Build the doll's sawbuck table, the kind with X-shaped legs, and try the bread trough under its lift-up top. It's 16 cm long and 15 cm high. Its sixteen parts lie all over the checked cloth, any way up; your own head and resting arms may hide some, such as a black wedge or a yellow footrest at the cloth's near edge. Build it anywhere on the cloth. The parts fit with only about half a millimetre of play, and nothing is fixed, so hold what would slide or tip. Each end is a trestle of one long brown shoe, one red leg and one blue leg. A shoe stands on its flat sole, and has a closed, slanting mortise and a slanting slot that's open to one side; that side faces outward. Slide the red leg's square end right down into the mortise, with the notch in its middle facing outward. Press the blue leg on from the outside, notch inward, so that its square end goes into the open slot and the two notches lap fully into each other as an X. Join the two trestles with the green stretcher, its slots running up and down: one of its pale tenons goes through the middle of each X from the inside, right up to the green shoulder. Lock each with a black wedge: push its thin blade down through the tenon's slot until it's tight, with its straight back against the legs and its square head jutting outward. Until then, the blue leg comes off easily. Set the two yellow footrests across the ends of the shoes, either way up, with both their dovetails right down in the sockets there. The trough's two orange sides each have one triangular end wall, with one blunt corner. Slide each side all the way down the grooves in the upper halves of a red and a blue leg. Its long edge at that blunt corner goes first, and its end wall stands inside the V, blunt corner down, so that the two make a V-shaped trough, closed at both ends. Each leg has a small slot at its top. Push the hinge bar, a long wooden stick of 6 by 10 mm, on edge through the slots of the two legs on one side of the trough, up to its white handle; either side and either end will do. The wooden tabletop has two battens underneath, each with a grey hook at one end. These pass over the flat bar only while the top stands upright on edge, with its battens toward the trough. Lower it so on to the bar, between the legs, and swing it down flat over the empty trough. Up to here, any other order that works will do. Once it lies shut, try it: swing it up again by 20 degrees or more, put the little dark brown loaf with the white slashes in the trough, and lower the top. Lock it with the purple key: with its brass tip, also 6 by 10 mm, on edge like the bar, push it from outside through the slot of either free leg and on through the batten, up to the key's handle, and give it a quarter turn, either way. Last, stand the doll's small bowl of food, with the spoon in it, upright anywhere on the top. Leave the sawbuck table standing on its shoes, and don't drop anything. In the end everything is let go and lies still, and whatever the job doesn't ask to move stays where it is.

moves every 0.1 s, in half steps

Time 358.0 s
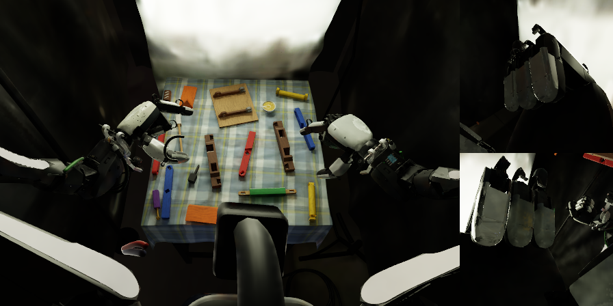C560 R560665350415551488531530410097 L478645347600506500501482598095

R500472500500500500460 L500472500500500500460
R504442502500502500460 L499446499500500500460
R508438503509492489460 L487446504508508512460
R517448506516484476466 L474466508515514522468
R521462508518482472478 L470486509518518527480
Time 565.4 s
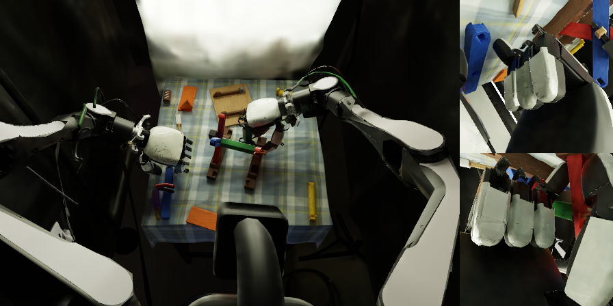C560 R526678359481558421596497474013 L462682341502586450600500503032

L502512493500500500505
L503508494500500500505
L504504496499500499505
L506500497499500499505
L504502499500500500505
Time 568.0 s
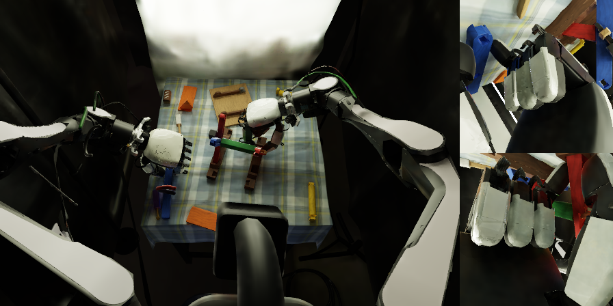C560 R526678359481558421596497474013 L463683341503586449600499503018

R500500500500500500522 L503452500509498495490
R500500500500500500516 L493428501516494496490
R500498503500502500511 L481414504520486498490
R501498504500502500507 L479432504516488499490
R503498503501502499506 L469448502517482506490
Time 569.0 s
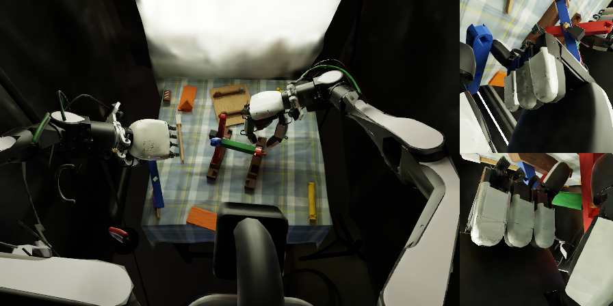C560 R527674363477559422596499471026 L454665342498597478596508527018

R518446543501520513500 L469476502518478516490
R519458535503516509500 L476480498511482512490
R519462520494520511500 L473480498512482513490
R517464503484524518500 L466478502518478519490
R520462498479526522500 L463476499519474520490
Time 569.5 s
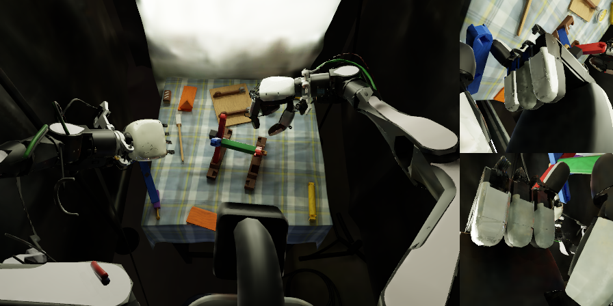C560 R528664367457548423589509456026 L447662343485598490588518544018

R526466495475524520500 L463474502521474522490
R526468495475524520500 L473476501515476516490
R521468494475522520500 L483478502512482510490
R520470492474520519500 L489478505511486509490
R520472492474520519500 L489480505511486509490
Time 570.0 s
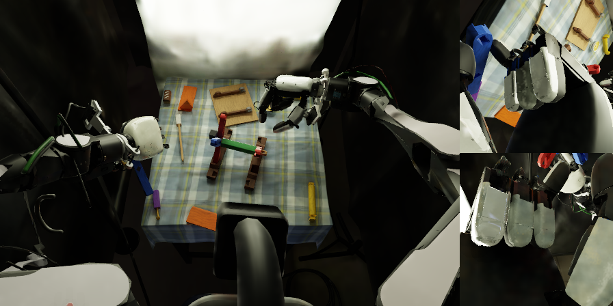C560 R531655365437519425577513438026 L442658345473596499577522560018

R517474492472520520500 L494468511518482510490
R517474489472518520500 L501458516522476512490
R517476489472516520500 L514462515518480510490
R516476488471516519500 L524474508511482506490
R514478489470516520500 L528476507508484503490
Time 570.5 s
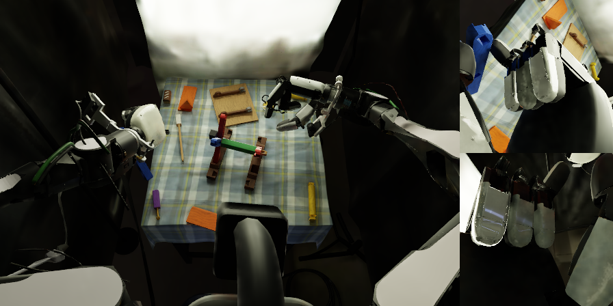C560 R533647362426486434565510425026 L442649349460591508563521575018

R514478489470514520500 L527474511511488506490
R513480488470514520500 L525474512508488509490
R512480489470512520500 L526474516507490513490
R512480486470512520500 L533476515505490511490
R510480488470512520500 L535478514504492513490
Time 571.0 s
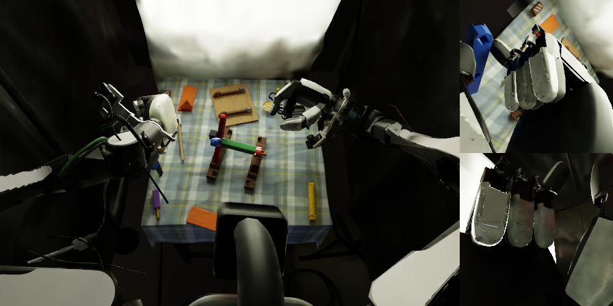C560 R534641359426454450556501417026 L447643352449585510553522582018

R509480486468510522500 L546472517499492523490
R507482488468510522500 L550466521498490530490
R507482488470510520500 L562468522495490532490
R506482486470508520500 L564470522492490532490
R507482488468508522500 L567468522494490525490
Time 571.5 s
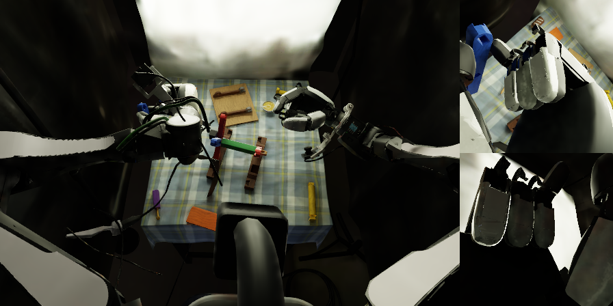C560 R535636357434431470551489415026 L456636356428569502538537585018

R505484487468508522500 L571464523497492520490
R505492490481506512500 L549476517501496510490
R503494492486504508500 L550478516504502496490
R504488496484506512500 L553472519507506490490
R504486493481506515500 L563464523510508488490
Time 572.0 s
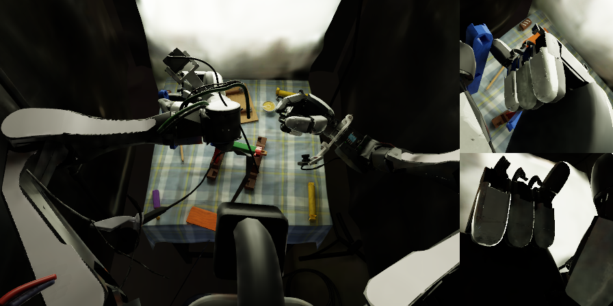C560 R536632355445417489548479415026 L471628361423564501534538586018

R503494494487502509500 L545476518507508490490
R502494493486502508500 L545480516506506492490
R503490494483504511500 L556476516506506492490
R502488493480504514500 L569472518506508492490
R502494496487504509500 L551480513503508492490
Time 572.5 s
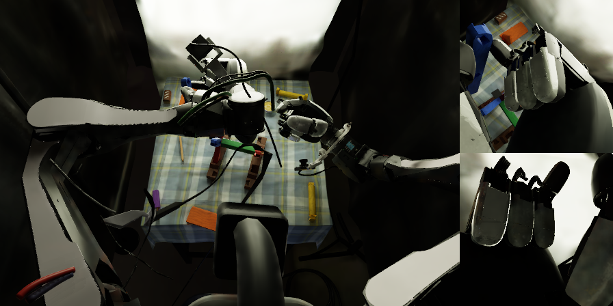C560 R536630353454411503549473417026 L484622364427568510541532585018

R502494496487504509500 L549486511502508493490
R502492493483504511500 L558484512503506494490
R502490490480504514500 L572478512506508495490
R502494493487502509500 L552484509503506494490
R500494494487504509500 L552488506502506496490
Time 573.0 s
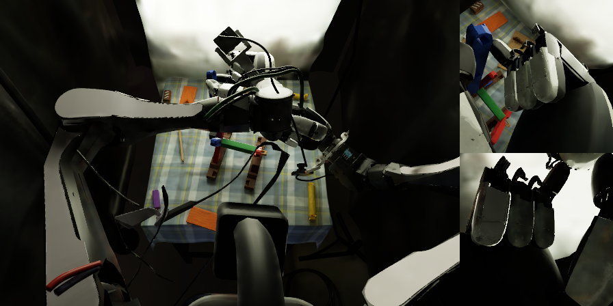C560 R536629351464408516550467420026 L497619366429569515547529583018

R502492496483506511500 L561490506502504496490
R500490492480504514500 L575488507502506496490
R499494493487502509500 L555492506502506496490
R500494494487502509500 L554492505
R502492493481504515500 L562492505
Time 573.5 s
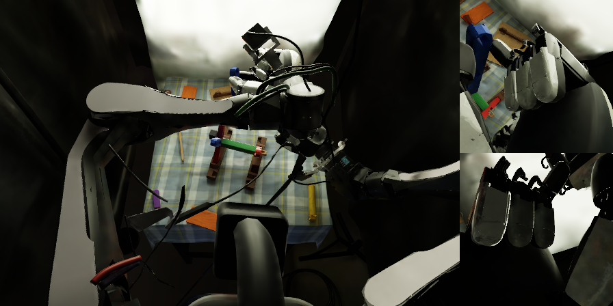C560 R536627350475408530551461423026 L510617366430569517548529583018

R500492492478504515500 L569490506
R498490486475504518500 L566490504
R498488486471506522500 L555490503502498496490
R495490483470506523500 L531494504
R494492481467504523500 L513496505
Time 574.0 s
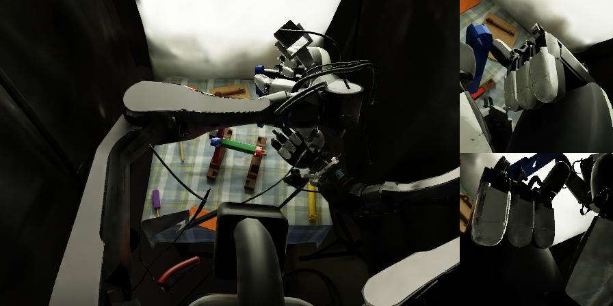C560 R536624347494415552556454431026 L523616366430570517549528583018

R494494481467504523500 L500498506
R492494480470504523500 L496498507
R491492481468504524500 L496498507
R488492481468504524500 L496498507
R486494480468504524500 L496498507
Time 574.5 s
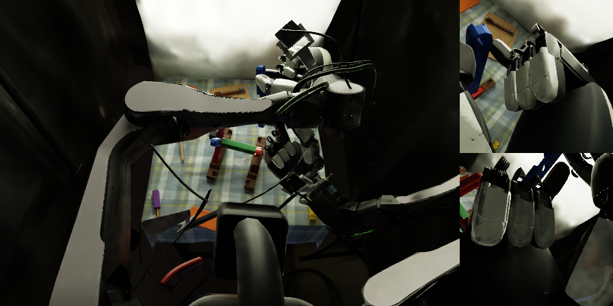C560 R535624343513434574563448443026 L523616366430570517549528583018

R485498478469504526500 L496498507
R484498480469504526500 L496498507
R484500482468502527500 L496498504
R478498482469502529500 L496498504
R476500484471502527500 L497498503
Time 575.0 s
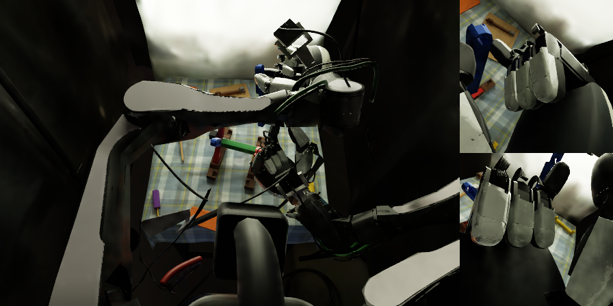C560 R532625340529461588572449453026 L523615367431570517548528583018

R474502486472502529500
R472502488472500529500
R469504496471502530500
R466506502474502530500
R464508512475504532500
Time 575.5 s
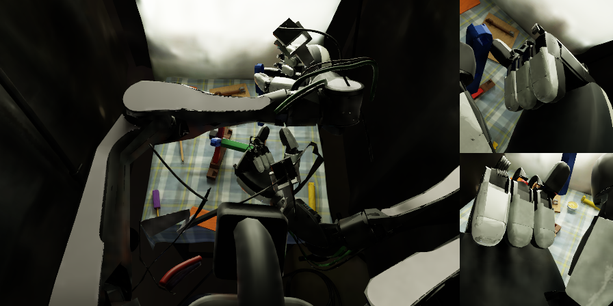C560 R527627339539493592582457462026 L523615367431570517548527583018

R464510520476504530500
R464510526476506530500
R462510530476508530500
R465512533481508526500
R469508532487506521500
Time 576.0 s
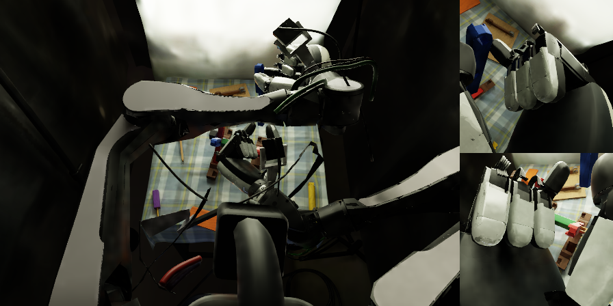C560 R521632345544522587588470463026 L523615367431570517548527583018

R475508529488506517500
R482504522491504511500
R491500520498504504500
R501500518
R505504517500504500500
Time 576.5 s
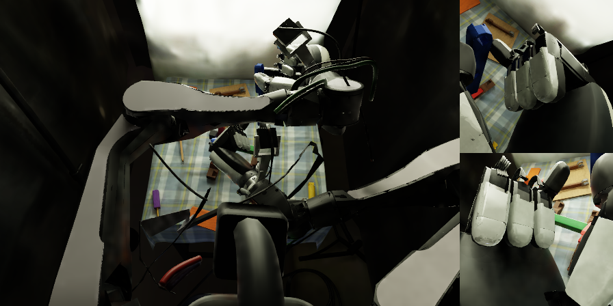C560 R518633350545530584588473462026 L523615367431570517548527583018

R508504517500506500500
R508502520
R506502519501504499500
R505500514
R503500509
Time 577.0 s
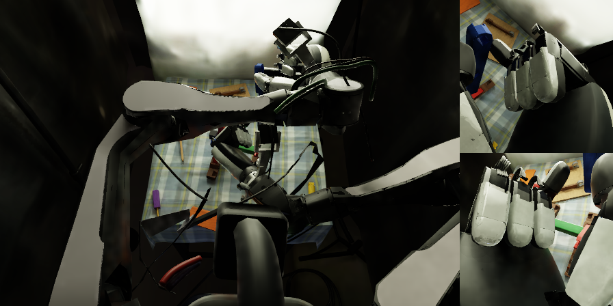C560 R520634352548530583587473459026 L523615367431570517548527583018

R500498503
hold
R500498503
R501498504
R501498504
R501498504
R501498504
R501498504
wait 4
R505502511
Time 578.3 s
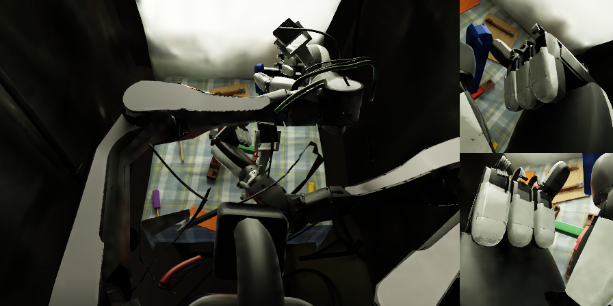C560 R520634353548530583587473459026 L523615367431570517548527583018

R511504520501502499500
R515504525
R514504517
R509502513
R507502513501502499500
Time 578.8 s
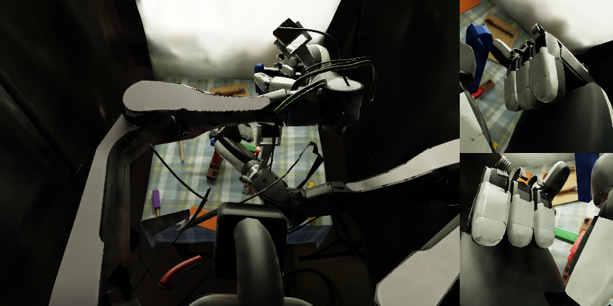C560 R521636357549529582587472458026 L523615367431570517548527583018

R508504514
R507504513
R504504513
R505504514
R507502510
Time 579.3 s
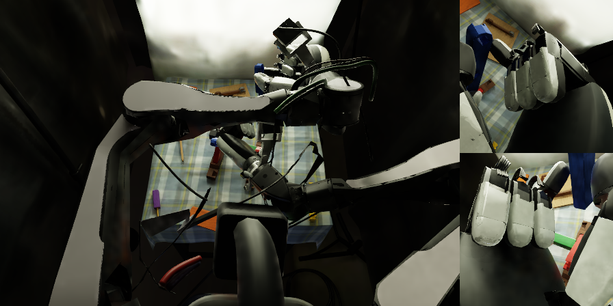C560 R523637360550529582586472458026 L523615367431570517548527583018

R504500504
hold
hold
hold
R500500500501502499472
R500500500500502500472
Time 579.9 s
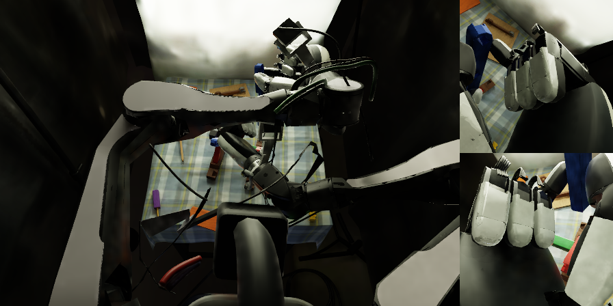C560 R523636360550528582586472457016 L523615367431571517548527583018

R500500500500500500484
R500498500500500500490
R500500500500500500491
R499500499500500500491
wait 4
R500500500500500500514
R500498500500500500512
R500498500500500500509
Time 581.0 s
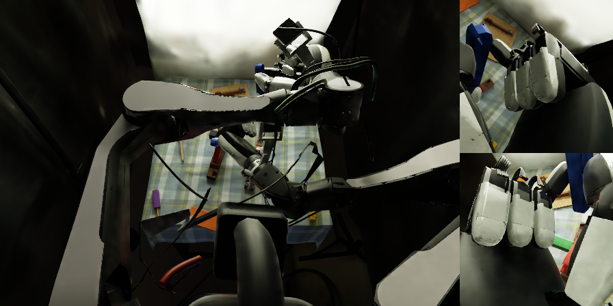C560 R523636361551528582586472457015 L523615367431571517548527583018

R500498500500500500506
R500500500500500500505
R500500500500500500505
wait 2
R500498500503498497500
R500496500504498496500
R500494503504498496500
R500494503506498497500
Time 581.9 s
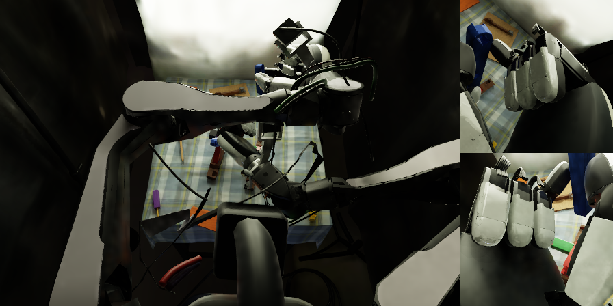C560 R523635361550525583586472457016 L523615367431571517548527583018

R500496503
hold
hold
hold
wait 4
R500500500500500500482
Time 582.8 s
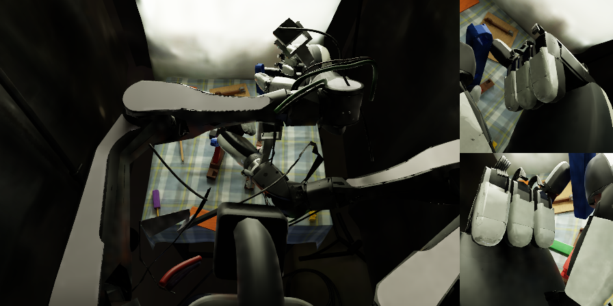C560 R523635361550524584586472457015 L523615367431571517548527583018

R500500500500500500482
R500500500500500500490
R500500500500500500490
R500500500500500500490
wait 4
L500500500500500500522
L500500500500500500522
L500500500500500500516
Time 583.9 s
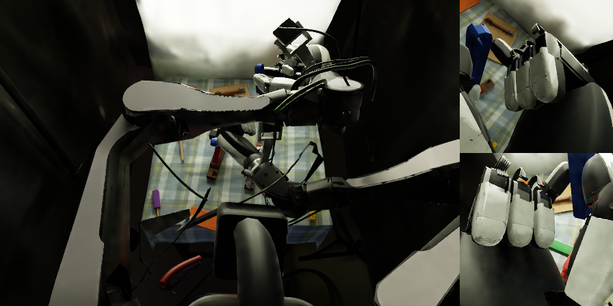C560 R523635361550524583586472457013 L523615367431571517548527583025

L500500500500500500511
L500500500500500500508
L500500500500500500506
L500500500500500500506
L500500500500500500505
L500500500500500500505
L500500500500500500505
L500500500500500500505
L500500500500500500505
L513488496500500500505
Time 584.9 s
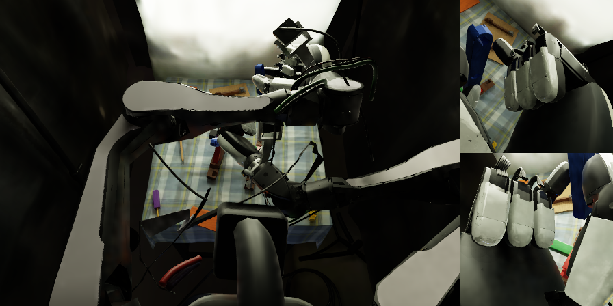C560 R523635361550524583586472457013 L523615367431571517548527583030

L527474494
L536466491
L539466488
R485486487498496504491 L524482491
R470470471500490508491 L511496495
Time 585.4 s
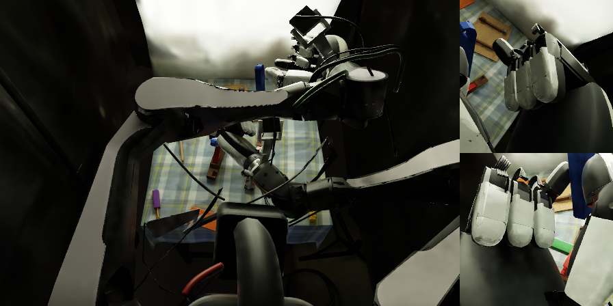C560 R522634360549525584586473458013 L529608366432571518549526583031

R455458458501484513491
R449454452501482516491
R453458453500482514491
R472486444492486515491 L513486499502500496500
R492512433487488518491 L526472498504502493500
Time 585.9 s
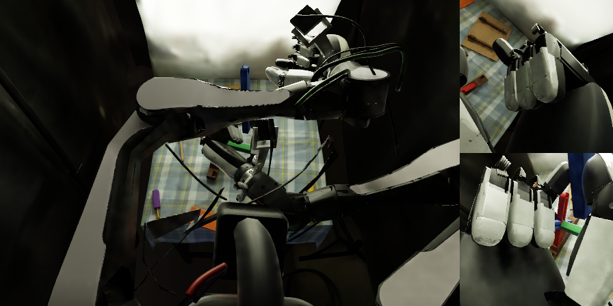C560 R513626350535530588593482469013 L529608366432571517548526584031

R503522439485490514491 L528470498504502493500
R520540451484496512491 L512480507509508486500
R530550458484500515491 L495494518510514482500
R535558462483502511491 L482496522510516482500
R536562466483502511491 L475502523509514480500
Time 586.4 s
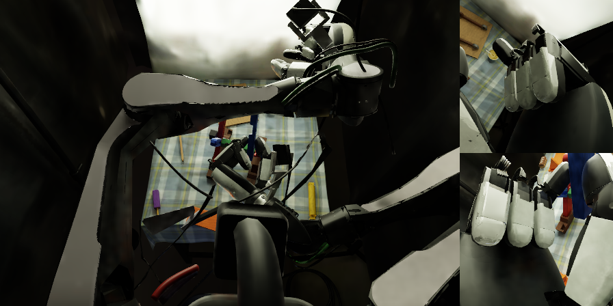C560 R517637338525548584596494474013 L532604368444578528558513580031

R539562472483502514491 L474506522509516480500
R542562474484502512491 L475506520509516480500
R540566479487502509491 L475508520508514479500
R540572484488502508491 L472510520506514478500
R537572487488500508491 L472510520506514478500
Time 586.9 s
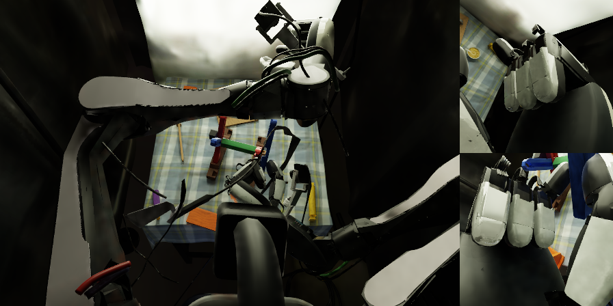C560 R525652332518562577596504474013 L527606373464585539569496572031

R532572502494500505491 L471514516504514477500
R526574516 L471520513504514477500
R522570523501502501491 L474520510505514479500
R512562536507504499491 L474524508502516479500
R504556548513506493491 L474528502501520477500
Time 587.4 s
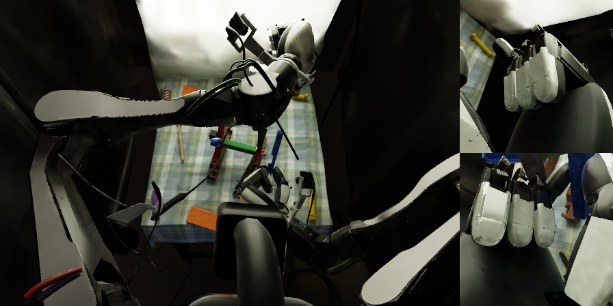C560 R531667338518561577596506473013 L523611375488589545576479562031

R499548545511506495491 L474524502499516482500
R495538535509504497491 L472530499496518481500
R493530528509502497491 L476538495495526477500
R495518518 L473546489494530479500
R496508507 L469548488489530483500
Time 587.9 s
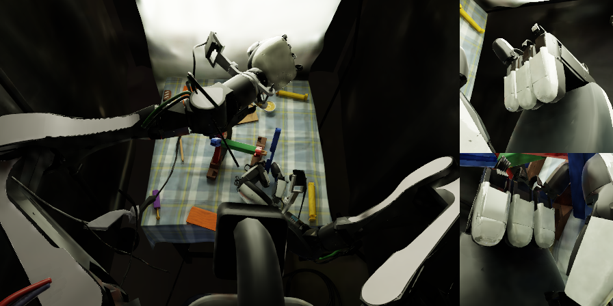C560 R531675345522555580595504471013 L520621373515591538582467547031

R496500501 L469544491486532488500
L471544492486532491500
L478544488482532495500
L476542489486532502500
L489538483480532502500
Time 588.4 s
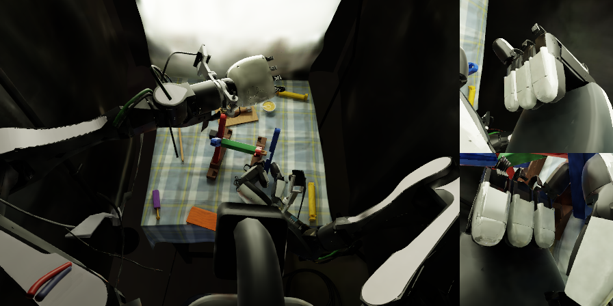C560 R530675345522555580596504471013 L517632367530594516590467527031

L498538477477534505500
L501532480481534509500
L505528479481532509500
L513524476481534512500
L518522472480534514500
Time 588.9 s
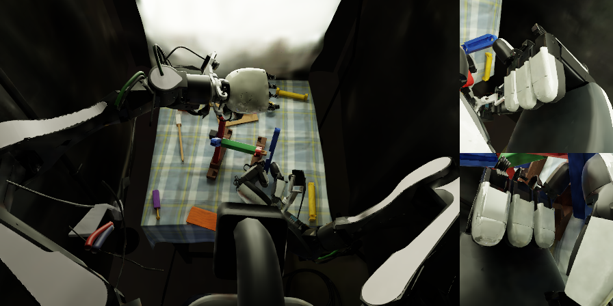C560 R530675345522555580596504471013 L517640362525597492597476509031

L524518472481534515500
L525518471481532518500
L526518470482532519500
L526520470481532521500
L525522471482528522500
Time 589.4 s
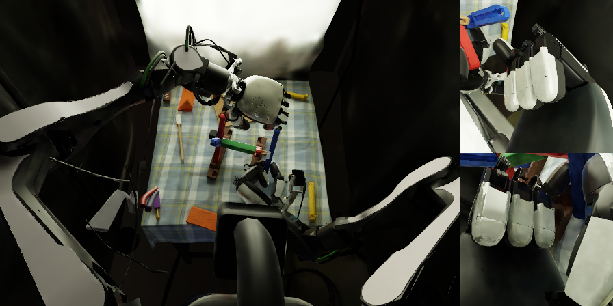C560 R530675345522555580596504471013 L522645353502595468598492484031

L521520475485522519500
L518518478490518515500
L510516485493512510500
L505516490496506507500
L502514493497502506500
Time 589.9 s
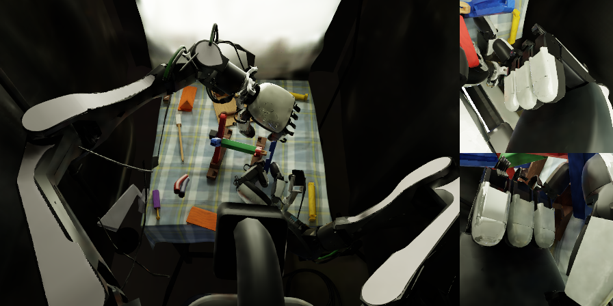C560 R530675345522555580596504471013 L525649350490592461597500475031

L499516493
L499514493497502503500
L499514493496502504500
L500510494
L502504496
